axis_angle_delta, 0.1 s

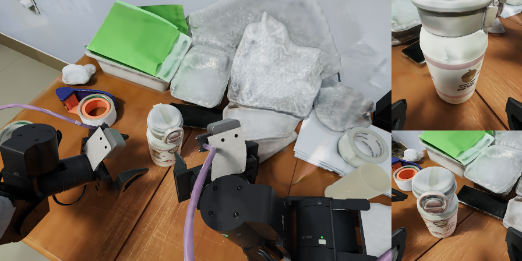R 241 -87 188, 91 16 -39, 18 -98 2, 89. L 305 43 87, 35 -87 -35, -93 -38 1, 89. Camera 55 3 564, 51 -19 -84, -20 -97 10

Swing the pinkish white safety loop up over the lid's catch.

done
